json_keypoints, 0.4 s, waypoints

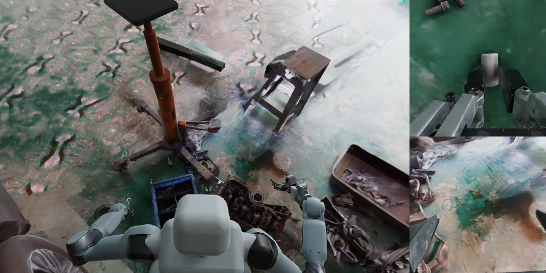R 428 -456 396, 76 29 -58, 38 -93 3, 101. L 261 522 12, 17 4 -98, 24 -97 1, 16. Camera -86 -3 1631, 54 1 -84, 3 -100 1
{"right": {"points": [336.5, -491.0, 464.6, 405.3, -399.9, 393.6, 451.0, -512.2, 397.5]}, "left": {"points": [240.6, 517.8, 129.8, 265.6, 505.1, 11.8, 257.0, 539.6, 11.6]}}

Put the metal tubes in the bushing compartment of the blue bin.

{"left": {"points": [235.6, 518.6, 142.1, 258.7, 513.6, 24.0, 253.7, 533.0, 24.0]}}
